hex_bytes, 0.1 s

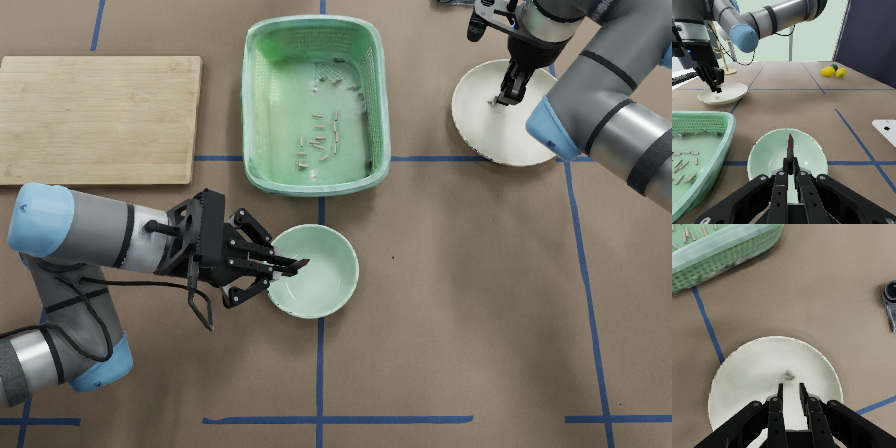R 283 752 508, -1 100 3, 36 -2 93, 26. L -59 717 204, 82 58 -1, -1 0 -100, 11. Camera 796, 1 94 35, 100 -1 0

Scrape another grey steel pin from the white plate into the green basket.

8048017FC800800800B2C800800800800800800FF4
